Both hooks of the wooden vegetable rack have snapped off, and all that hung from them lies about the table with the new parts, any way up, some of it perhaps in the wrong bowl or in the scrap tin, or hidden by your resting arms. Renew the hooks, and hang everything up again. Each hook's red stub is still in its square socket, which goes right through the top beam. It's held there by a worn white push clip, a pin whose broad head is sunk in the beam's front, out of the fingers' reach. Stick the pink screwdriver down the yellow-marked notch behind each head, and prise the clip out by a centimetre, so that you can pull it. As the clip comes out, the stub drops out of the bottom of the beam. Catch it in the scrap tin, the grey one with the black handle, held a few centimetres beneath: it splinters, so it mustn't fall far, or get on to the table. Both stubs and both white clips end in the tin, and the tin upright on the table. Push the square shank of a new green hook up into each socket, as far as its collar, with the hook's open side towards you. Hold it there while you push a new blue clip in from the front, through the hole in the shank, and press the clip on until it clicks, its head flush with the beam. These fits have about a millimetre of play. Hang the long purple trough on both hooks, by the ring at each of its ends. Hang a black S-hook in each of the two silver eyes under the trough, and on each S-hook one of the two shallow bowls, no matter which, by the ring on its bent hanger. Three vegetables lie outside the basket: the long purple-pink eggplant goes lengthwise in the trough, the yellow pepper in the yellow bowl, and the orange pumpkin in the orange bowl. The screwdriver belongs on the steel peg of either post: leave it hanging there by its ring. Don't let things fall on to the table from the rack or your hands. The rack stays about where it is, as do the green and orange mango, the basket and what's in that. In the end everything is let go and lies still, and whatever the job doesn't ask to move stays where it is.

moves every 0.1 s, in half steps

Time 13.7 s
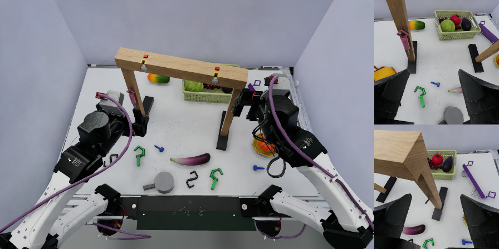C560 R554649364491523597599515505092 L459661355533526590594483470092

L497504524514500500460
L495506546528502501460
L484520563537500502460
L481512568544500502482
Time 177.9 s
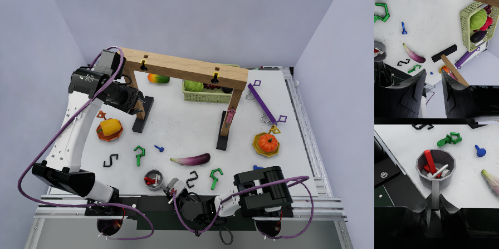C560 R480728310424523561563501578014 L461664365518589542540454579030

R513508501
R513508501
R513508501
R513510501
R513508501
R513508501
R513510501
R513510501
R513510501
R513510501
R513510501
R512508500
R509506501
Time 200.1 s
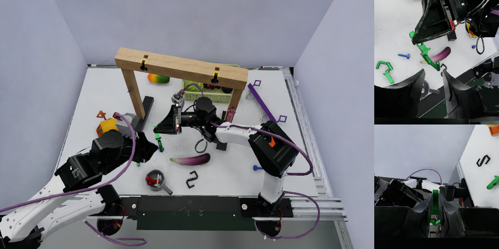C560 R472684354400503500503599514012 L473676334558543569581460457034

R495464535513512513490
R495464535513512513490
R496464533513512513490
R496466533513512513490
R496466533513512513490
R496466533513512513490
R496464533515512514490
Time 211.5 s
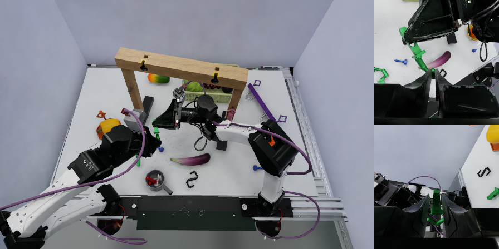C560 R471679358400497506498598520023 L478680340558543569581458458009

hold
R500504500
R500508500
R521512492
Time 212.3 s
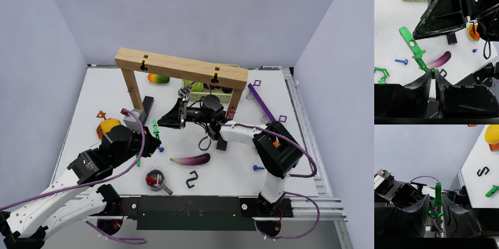C560 R476678359400496507497598521024 L478679340558543569581458458009

R528514482
R531520484500496496500
R532520487
R530518486
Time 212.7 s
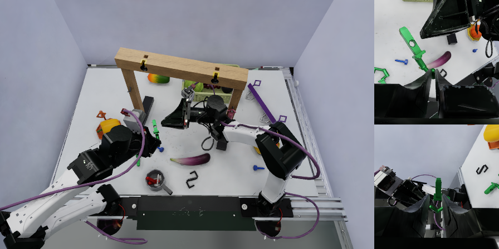C560 R480678359400496507497598521024 L478680340558543569581458458009

R523514486
R517516485
R510516485
R505516489498498496500
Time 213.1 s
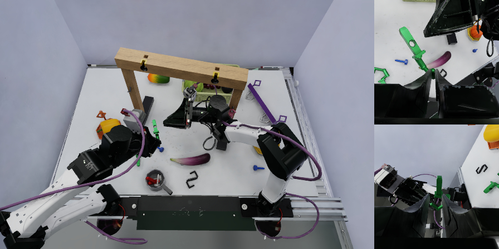C560 R481678359400496506497598521024 L478679340558543569581458458009

R500516496
R500516496
R501516494
R501516494
R501514494
R501514494
R501516494
R501514494
R501516494
R501514494
R501516494
R501514494
R501516494
R501514494
R501516494
R508532476506496483517
R516548460516494470517
R530562441523490460512
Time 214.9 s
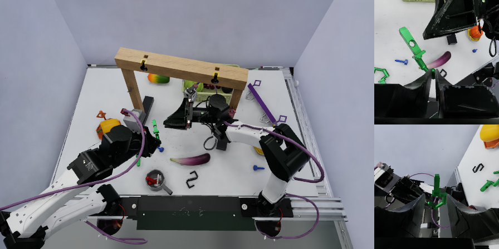C560 R482679358400500507502597526040 L478679340558543569581458458009

R545572424529484454500
R539578435518486460500
R546594434516482456500
R554606432515480453500
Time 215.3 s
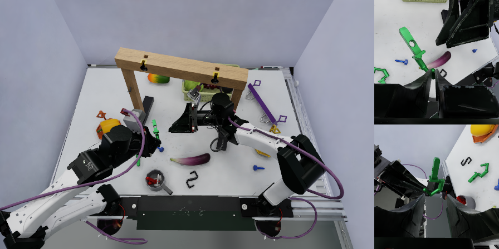C560 R487681352401514505514590540040 L478679340558543569581458458009

R549598436510480457500
R561590432515478457500
R570588433518478457500
R562580442512480462500
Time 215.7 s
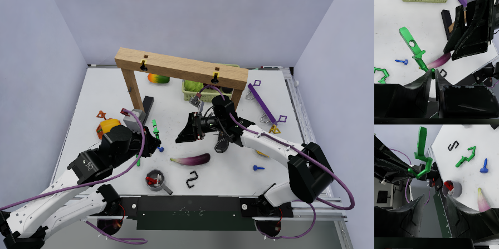C560 R494688345404529501525582551040 L478679340558543569581458458009

R570580440514478459500
R578586443516478456500
R569576454510482461500
R577568452513480461500
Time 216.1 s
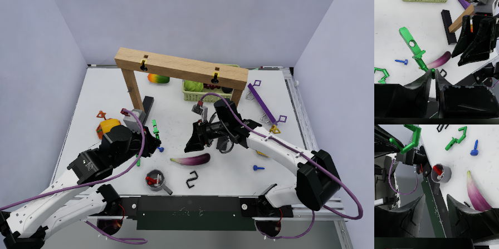C560 R502695339410543497533572561040 L478679340558543569581458458009

R585566452517478458500
R571556457512482465500
R577550456516478463500
R584550456517476461500
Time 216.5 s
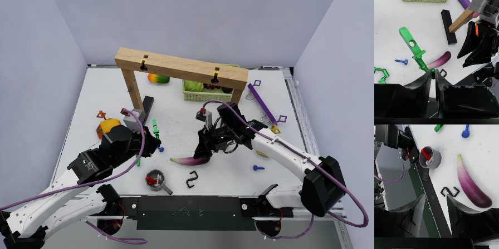C560 R511700336417556496538561570040 L478679340558543569581458458009

R574546461512480465500
R582544459513478464500
R589544459516474460500
R577540463510478466500
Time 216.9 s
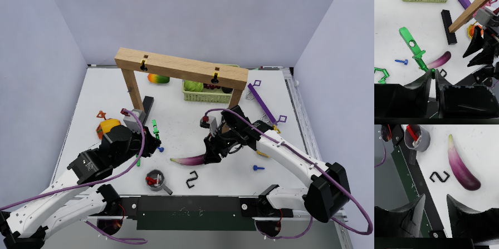C560 R521704333427568497540547579040 L478679340558543569581458458009

R585540462512476462500
R593542461511474460500
R579536464507476467500
R586540464507474462500
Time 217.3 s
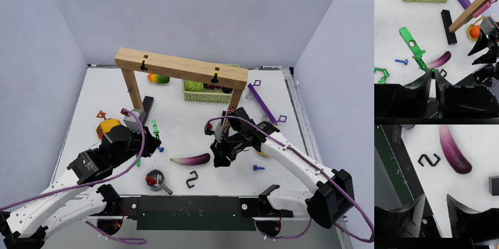C560 R530707331437578499539533586040 L478679340558543569581458458009

R594544462506472457500
R608548464507468450500
R617550465508464446500
R622552468506462445500
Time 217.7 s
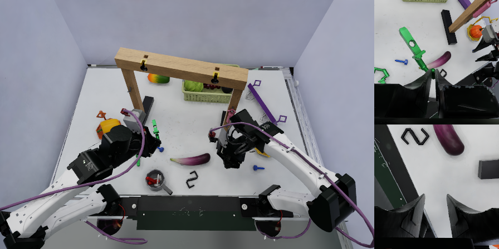C560 R541710331452588502534517593040 L478679340558543569581458458009

R623554469503462443500
R625554474499462441500
R623552478499460441500
R621548484497460441500
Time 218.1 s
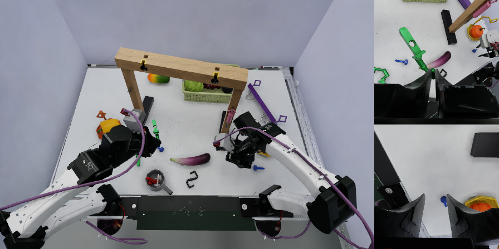C560 R555715333472596505522501597040 L478679340558543569581458458009

R616546488492462441500
R592536482489470453500
R579538483485472455500
R568538481484474462500
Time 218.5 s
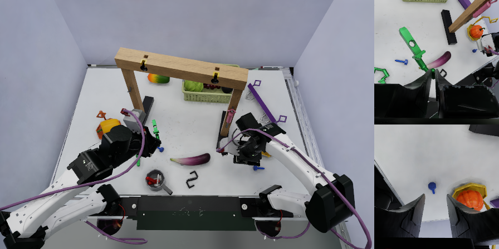C560 R566718336490599509511493599040 L478679340558543569581458458009

R566538482483478463500
R552534481483482471500
R540536473482486477500
R530540467480490483500
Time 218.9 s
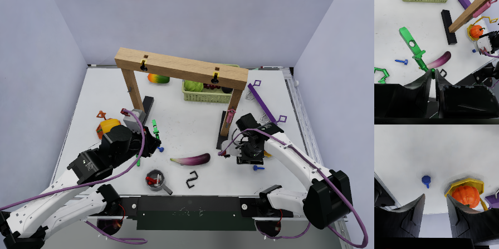C560 R570720338499600509504491599040 L478679340558543569581458458009

R526544462478494486500
R524542461477494488500
R523540463479496489500
R523540460479496489500
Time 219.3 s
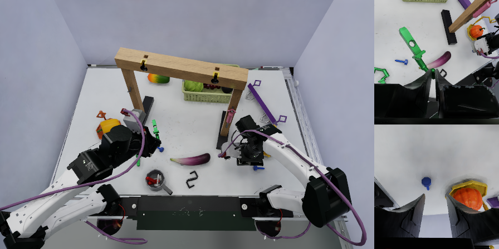C560 R571723338500600508504492600040 L478679340558543569581458458009

R523542460479496489500
R521536459479496489500
R520530461479496489500
R520524461479496489500
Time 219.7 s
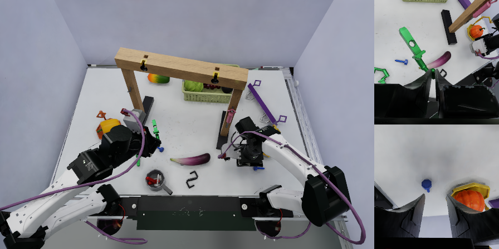C560 R572725338501600508504492600040 L478679340558543569581458458009

R520522461479496489500
R519522458478496491500
R519522458478496491500
R518520460478496491500
R518522460478496491500
R518520460478496491500
R518520460479496492500
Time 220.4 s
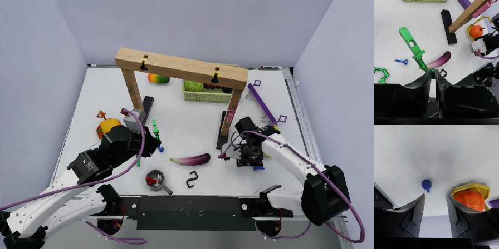C560 R572726338501600507504492600040 L478679340558543569581458458009

R518520460479496492500
R518520460479496492500
R518520460479496492500
R518520460479494492500
R518520460479494492500
R517518461481496493500
R515514465482496491500
